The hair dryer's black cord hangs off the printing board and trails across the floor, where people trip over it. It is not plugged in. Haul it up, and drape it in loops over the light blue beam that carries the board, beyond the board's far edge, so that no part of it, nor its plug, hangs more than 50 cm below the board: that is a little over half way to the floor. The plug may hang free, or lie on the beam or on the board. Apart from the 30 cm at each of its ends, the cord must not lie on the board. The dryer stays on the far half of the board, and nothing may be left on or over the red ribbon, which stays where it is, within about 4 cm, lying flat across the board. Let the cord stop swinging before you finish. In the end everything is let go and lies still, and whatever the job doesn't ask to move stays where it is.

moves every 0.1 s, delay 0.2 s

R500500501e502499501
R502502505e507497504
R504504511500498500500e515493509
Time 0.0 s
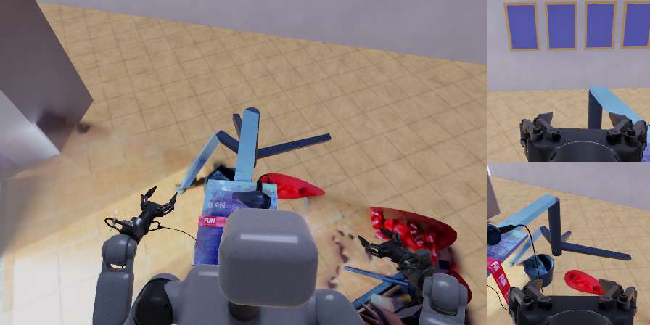C555 R611747346472558576594502534090e599711204 L422742388531523592595499469090e397754238

R505507517499496500500e524488516
R506511523499496500500e530485522
R505514529498495500500e534483528
R504519533498494500500e538481535
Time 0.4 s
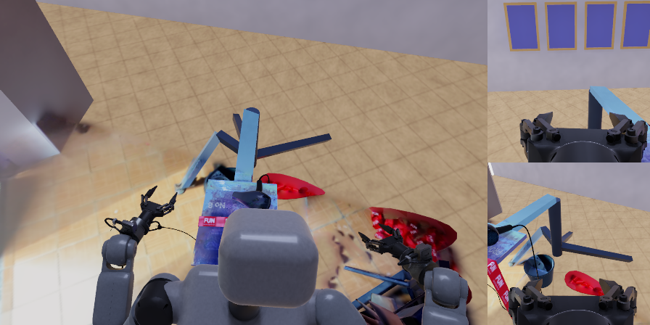C555 R613748351470558576593501536090e605708208 L422742388531523592595499469090e397754238

R503523539498494500500e540480543
R500531542496494500500e541480551
R496536547496493500500e540482559
R491542550496493500500e537485567
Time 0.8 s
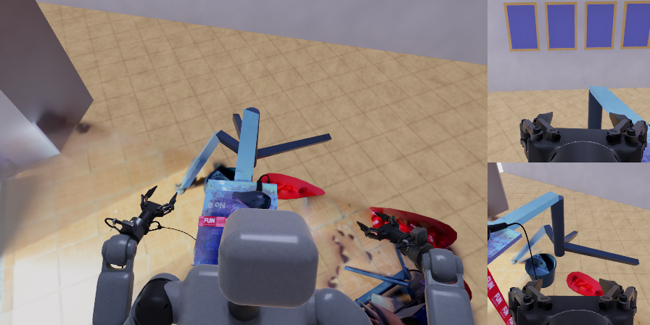C555 R616757368465559572590502543090e621701225 L422742388531523592595499469090e397754238

R486549551496493500500e533488574
R480556552495493500500e527493580
R475563551495493500500e520499585
R467568550496493499500e512505588
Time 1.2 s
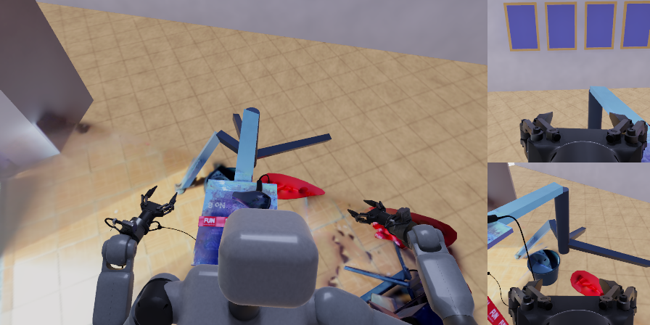C555 R613774388459562567587503550090e634696252 L422742388531523592595499469090e397754238

R461573546495494498500e504511588
R453577541495493499500e495518587
R447576538497493499500e486523585
R443575534498494498500e478528581
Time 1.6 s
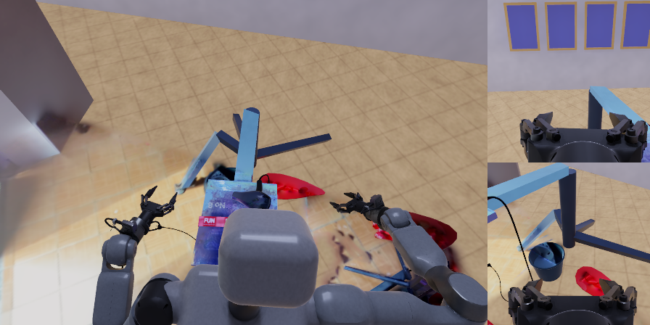C555 R603796406456565562583504555090e637698280 L422742388531523592595499469090e397754238

R436574527498493498500e471532574
R432570522499493499500e464536567
R429566518500494499500e459538560
R428561512500494499500e456538552
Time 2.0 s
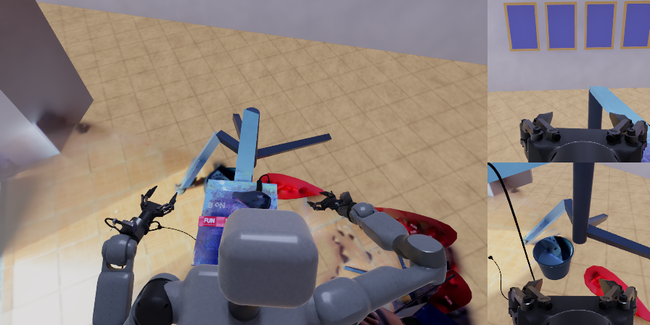C555 R579826422453566558579503561090e627711313 L422742388531523592595499469090e397754238

R426555508501494500500e454537544
R429547504502494501500e454535536
R432541501502495501500e456532528
R439533499502496501500e460528521
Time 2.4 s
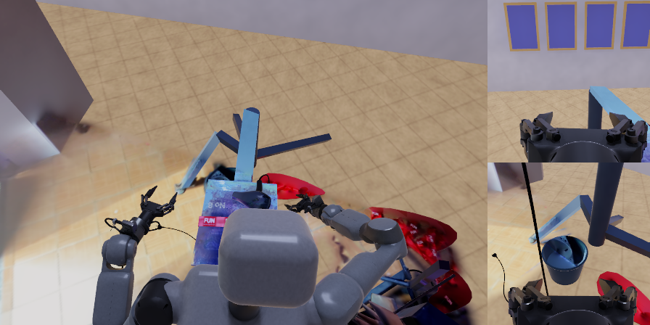C555 R553847427449564557575501566090e611724330 L422742388531523592595499469090e397754238

R446525498502497501500e465523516
R456520497501497501500e471519511
R467514497501498501500e478514508
R481508499e486509504
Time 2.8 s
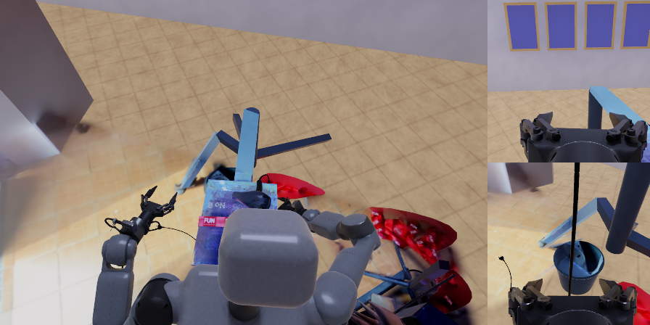C555 R532857427446562557572500569090e599733338 L422742388531523592595499469090e397754238

R492505498e494504502
R499502500
hold
hold
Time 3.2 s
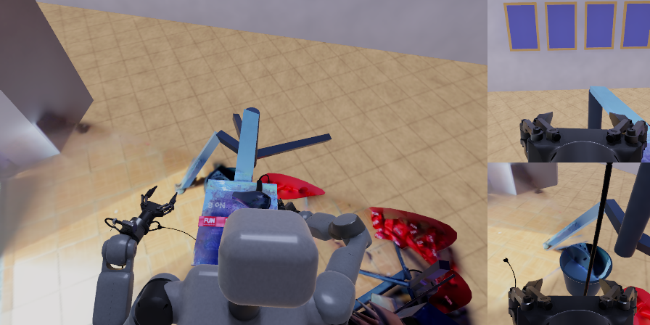C555 R527859427445561557572500570090e594736339 L422742388531523592595499469090e397754238

hold
R502503504500500500489 L500500500500500500492
R504506508500500500489 L500500500500500500492
R505507511500500500479 L500500500500500500483e485483495
R504507512500500501484 L500500500500500500487e481478493
R502505509500500500490 L500503499499500501491
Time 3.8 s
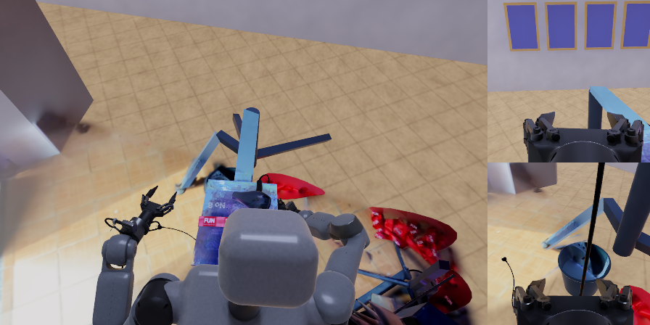C555 R529860429445562557572500570078e592737339 L423742388531522593595499469081e396753237

R501507507501500500486 L500500500500500500487
R499508507500500500488 L500498500501500500489e484480496
R499508505500500500492 L500499500500500500492e480474495
R496505505500500500488 L500502500499500500490
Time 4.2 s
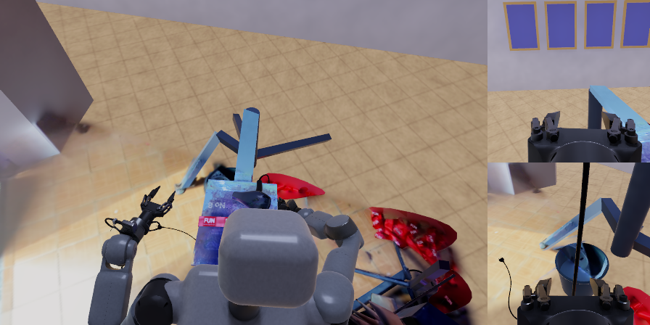C555 R530863433445561557571499570060e589741340 L422742388531523592595499469065e392749236

R495505505500500500490 L501499501500500500491
R494505505500500500493 L501499501500500499494e486481497
R494506504 Le484477497
R494506503 L499502499
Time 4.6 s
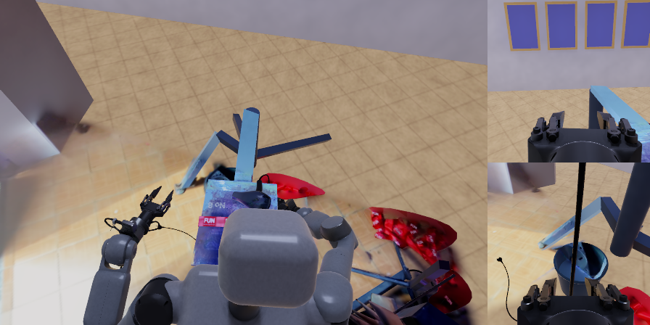C555 R529865435445561557572499570046e584744340 L423742388531523592595499469052e388744235

R496504502
R496503501499500501490
R496503502499500501490 Le488482498
R496503502500500500493 Le487481498
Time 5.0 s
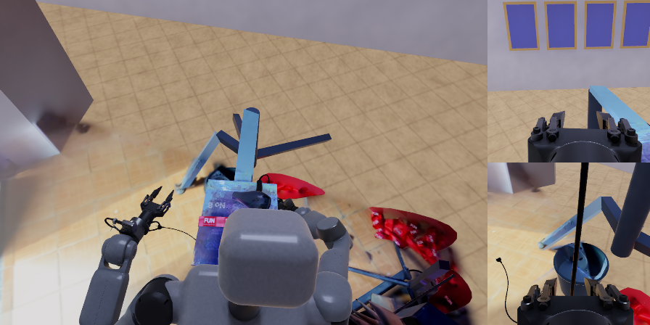C555 R528867436445561557572499570044e581746340 L423742388531523592595499469052e385740235

R496503502
R496503502
R496503502
R495503502 Le492488499
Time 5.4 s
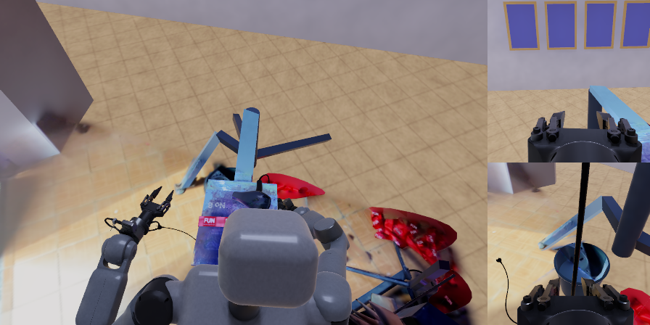C555 R526868438445561557572499570036e578748339 L422743388531523592595499469052e383736234

R496504502 Le492487500
R497503501
R497503501499500500489
R496503501499500500489
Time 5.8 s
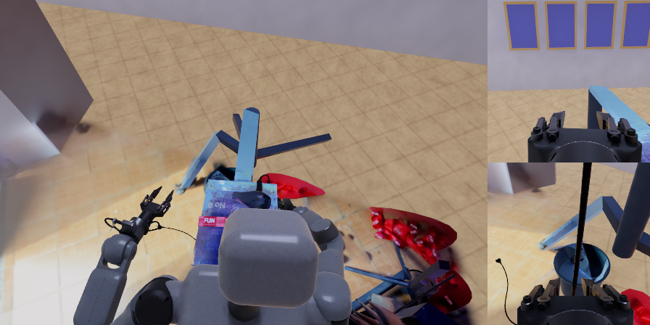C555 R525869438445561557571499570036e575750339 L422743388531523592595499469052e381734234

R495502502500500500492
R496502500 Le495491500
R498501500500500500485 Le495492500
R500500500500500500485
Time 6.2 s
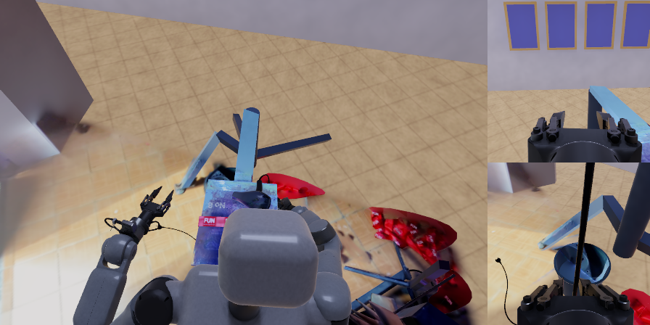C555 R524870439445561557571499570025e573751339 L422742388531523592595499469052e381733234

R500500500500500501490
hold
hold
hold
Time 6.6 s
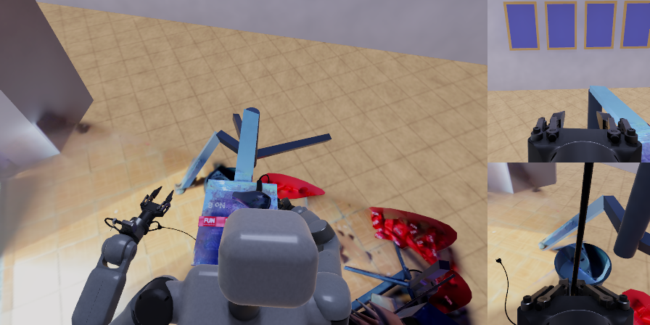C555 R524870439445561557571499570010e572751339 L422743388531523592595499469052e380732234

hold
R499500500500500500490
R499500500500500500490
hold
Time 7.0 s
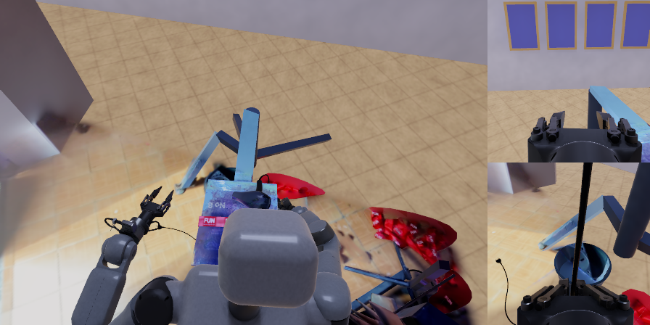C555 R524870439445561557571500570005e572751339 L422742388531523592595499469052e380731234

hold
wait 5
R501496503e503496502
R504483511e511488507
R510463523502499500496e522475512
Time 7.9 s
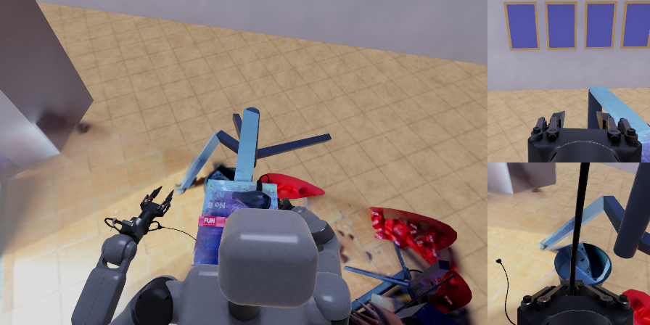C555 R523870439444561557571500570005e573750339 L422742388531523592595499469052e380731234

R517440537504499500496e531463515
R519422543506498501496e538453515
R517403544508498502496e543445512
R516390540508497501496e548438506
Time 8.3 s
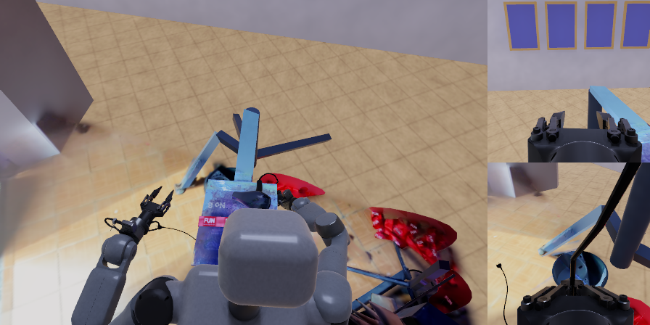C555 R526851449442558557569498572005e583738343 L422742388531523592595499469052e380731234

R513377534510497502496e549434499
R510368527512497502496e548435491
R506370514512496502496e545439483
R503373506513495502496e541446477
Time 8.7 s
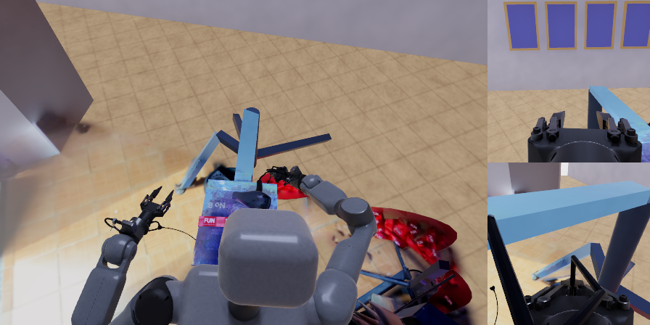C555 R529807461438551560565490575005e600716344 L422742388531523592595499469052e380731234

R502386498512496501496e535455474
R501403493511497501496e529464475
R500426490509497501496e521474478
R502455493505499500496e513485486
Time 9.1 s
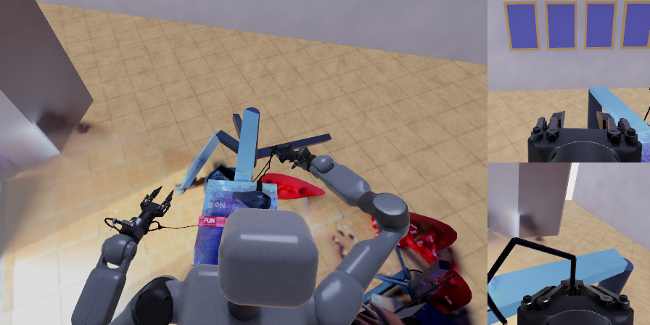C555 R527763460433540563560479577005e613698336 L422742388531523592595499469052e380731234

R504481498e506493493
R503494500
R503498501
R503498501
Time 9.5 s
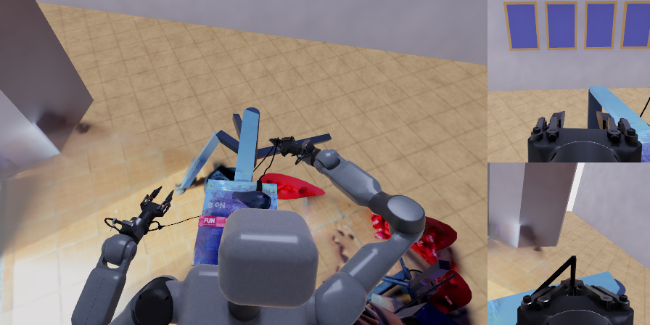C555 R527753458433537564559476577005e617693332 L422742388531523592595499469052e380731234

R503498501
R503499501
R502499501
hold
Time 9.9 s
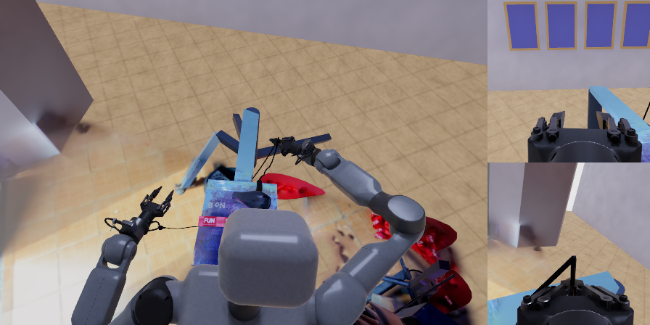C555 R528752458433537564559476577005e617693332 L422742388531523592595499469052e380731234

hold
hold
L500501501e501502500
L497504504e502506502
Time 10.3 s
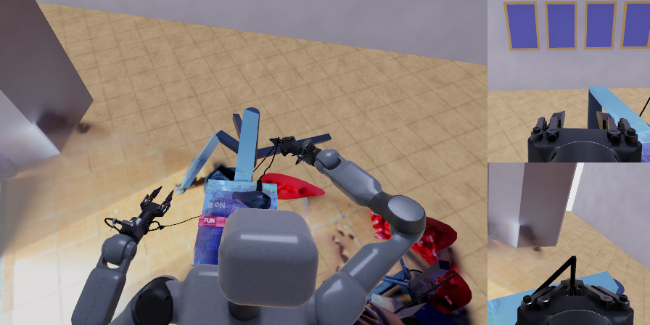C555 R528752458433537564560476577005e617693332 L422742388531523592595499469052e380732234

L494509507500499498500e504513505
L491514511500499497500e507519508
L492519515500499496500e508525512
L493523520500499494500e510530517
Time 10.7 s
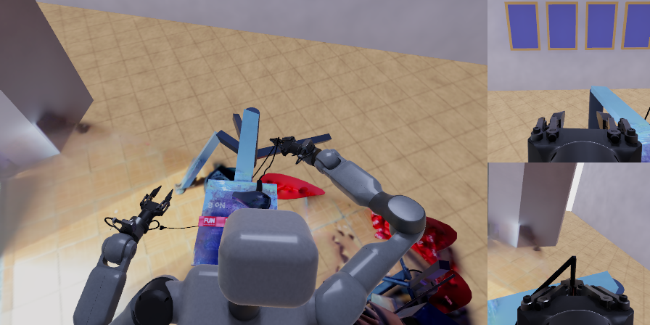C555 R528752458433537564560476577005e617693332 L421745390531522592595498469052e381735236

L497528524499500493500e512535523
L503531528499502493500e514537529
L512533531498504493500e515538535
L523535535498505493500e516537541
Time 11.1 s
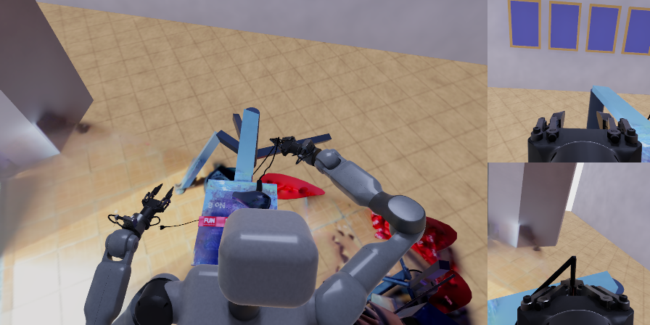C555 R528752458433537564560476577005e617693332 L420755400534520592594489468052e386749246

L534534539498507493500e517535547
L547533541498510494500e518532554
L556529543498512496500e519528559
L566525543498514497500e520523563
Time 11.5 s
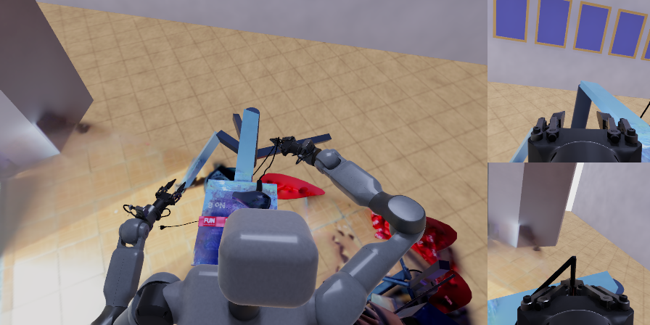C555 R528752458433537564560476577005e617693332 L433769414545519587589481459052e393762264

L573519541498515499500e520516566
L578514538499517501500e520509568
L579508534499518503500e520502568
L576505531500517505500e519496567
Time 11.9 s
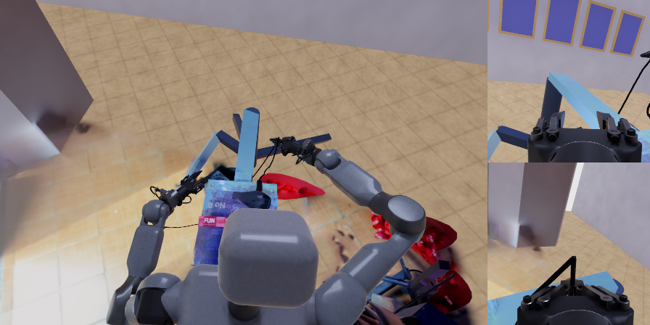C555 R528752458433537564560476577005e617693332 L462777430563520575578479441052e401769289

L572502527500516507500e518490564
L565501522501516509500e517485560
L557499518501515511500e516481555
L547499516501513511500e515479549
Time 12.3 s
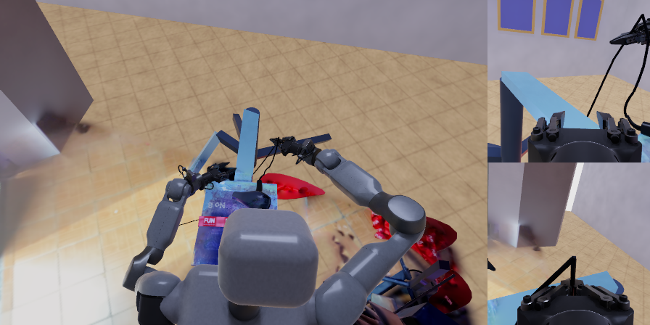C555 R528752458433537564560476577005e617693332 L491778441576527559563486424052e408766314

L538498514502511510500e513479542
L529499512502508510500e511480534
L522498509501507508500e509482527
L516498506501505506500e507486520
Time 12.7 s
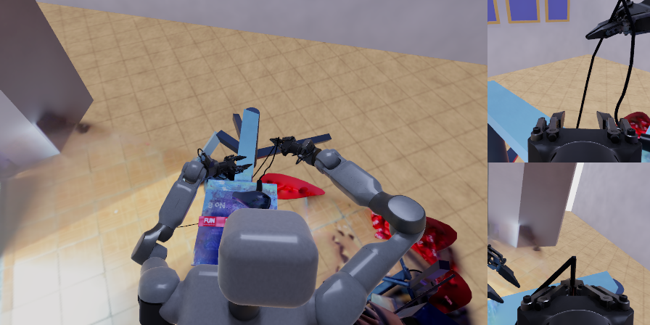C555 R528752458433537564560476577005e617693332 L506777446580537547552496415052e413759330

L508500505501502504500e504492512
L505501501e502496505
L502501500
hold
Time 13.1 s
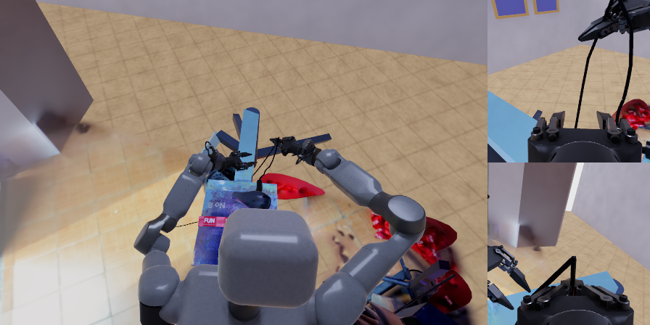C555 R528752458433537564560476577005e617693332 L510777448580541544549500413052e415755336

hold
hold
hold
hold
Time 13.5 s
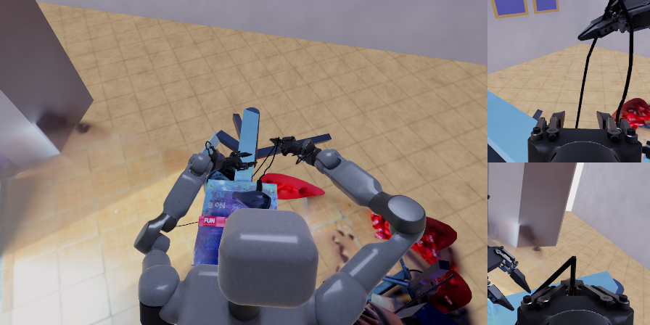C555 R528752458433537564560476577005e617693332 L510777448579541544549500413052e415755337

hold
hold
hold
hold
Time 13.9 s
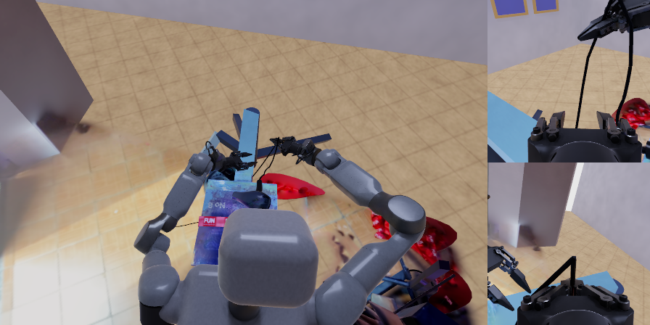C555 R528752458433537564560476577005e617693332 L510777448579541544549500413052e415755337

hold
hold
L508503504
L516507507
L522511511500501500492
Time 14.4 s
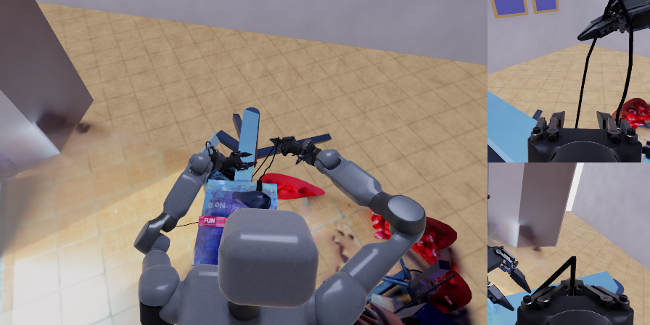C555 R528752458433537564560476577005e617693332 L510777448580541544549500413052e416755337

L523514514500500500492
L525515515500499501491
L525516514499500501495
L515510509e512491511
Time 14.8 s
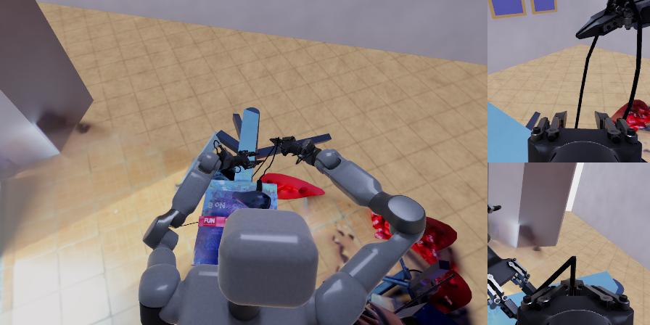C555 R528752458433537564560476577005e617693332 L521782453580541544548500412044e424753342

L510509509500499500495e508492509
L511510510501499501495
L514509507
L509505506
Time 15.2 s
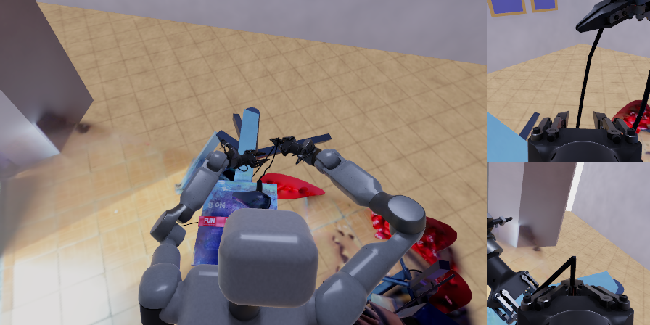C555 R528752458433537564560476577005e617693332 L528786457580541544548500412038e430751346

L505505506500500500494
L506505505500500500494
L506505504
L505504504e501492506
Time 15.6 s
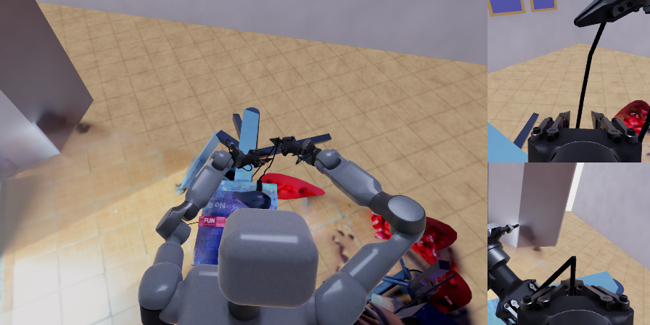C555 R528752458433537564560476577005e617693332 L532787459580541544548500412032e434749348

L504504504e500491507
L501504503
L501503503500500501493
L504502502500500500493
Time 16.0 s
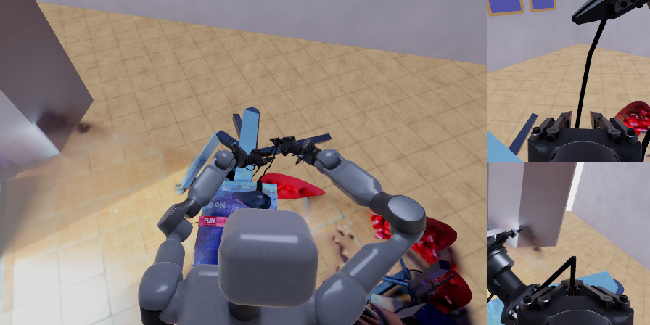C555 R528752458433537564560476577005e617693332 L534789460580542544548500412031e436747350

L503500502500500500481
L500501501500500500485
L499500501500500500490
hold
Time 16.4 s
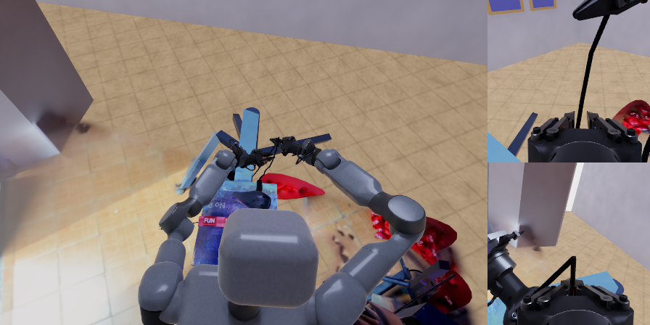C555 R528752458433537564560476577005e617693332 L535789460580542543548500412013e437746351

hold
hold
hold
L500500500501500500489
L500500500501500500489
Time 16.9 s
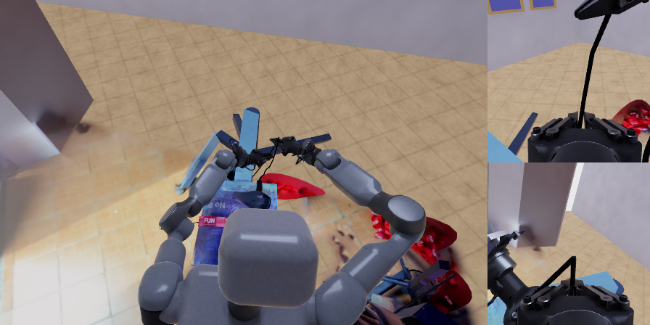C555 R528752458433537564560476577005e617693332 L535789460580542543548499412011e437746351

L500500500500500500495
hold
hold
hold
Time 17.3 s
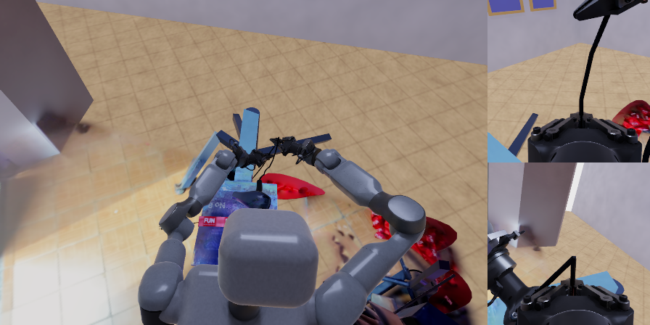C555 R528752458433537564560476577005e617693332 L535789460580541543548500412005e437746351

hold
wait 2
R500500500500500500540
R500500500500500500540
R500500500500500500540
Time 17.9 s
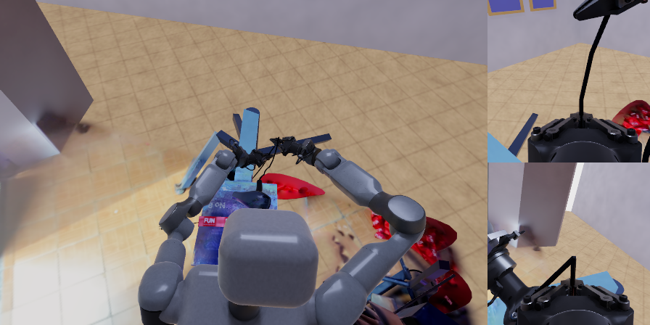C555 R528752458433537564560476577009e617693332 L535789460580542543548500412005e437746351

R500500500500500500523
R500500500500500500511
hold
hold
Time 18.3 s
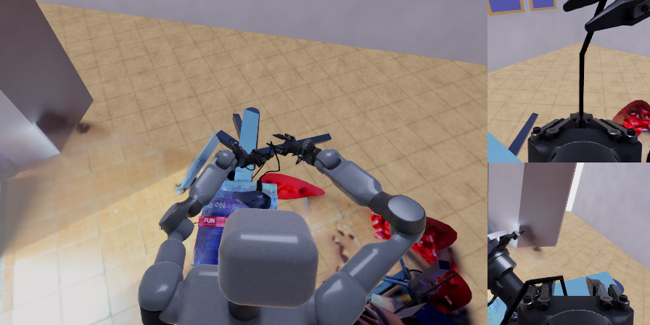C555 R528752458433537564560476577054e617693332 L535789460580542543548500412005e437746351

hold
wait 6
R530505498496503500500e509500489
R596513489486509503500e528499464
R648513477480516507500e540499441
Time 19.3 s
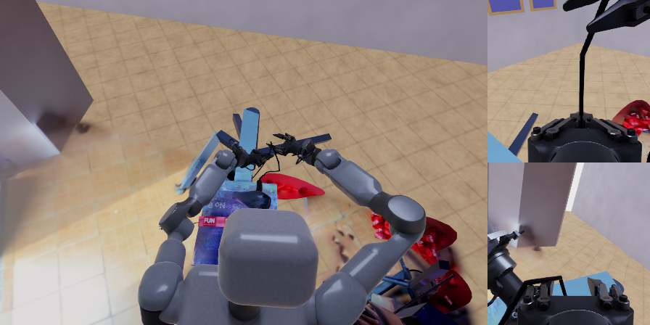C555 R530753457433539563560478577055e620693328 L535789460580542544548500412005e437746351

R608506486488513505500e527500457
R568501486493509505500e516501471
R524500489496503503500e507500487
R517500497
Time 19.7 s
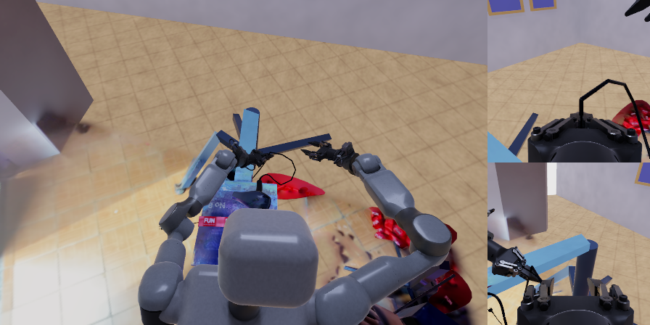C555 R569756450438546564571499570055e628692315 L535789460580542544548500412005e437746351

hold
R498501499
R498501499
hold
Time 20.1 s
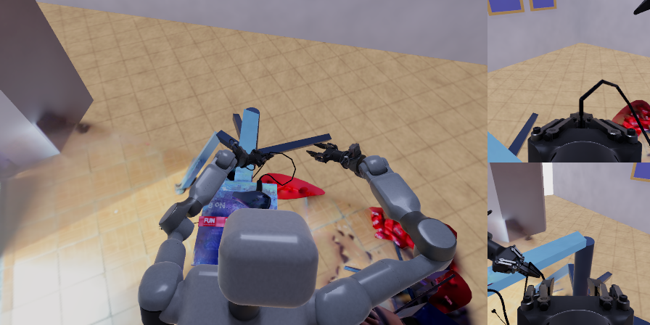C555 R574756449440546565573499568055e630692313 L535789460580542544548500412005e437746351

hold
hold
hold
hold
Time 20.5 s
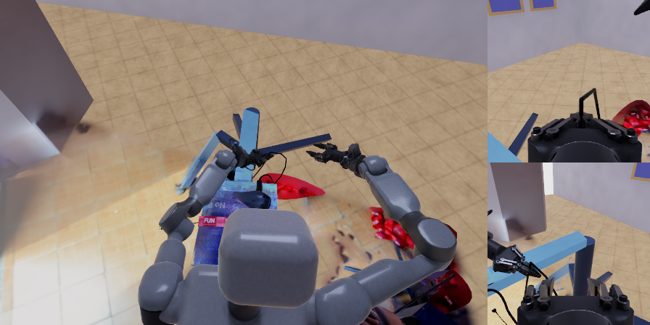C555 R574756449440546565573499569055e630692313 L535789460580542544548500412005e437746351

hold
L501489499503501501496
L502477498506503501496
L504467498509504501496
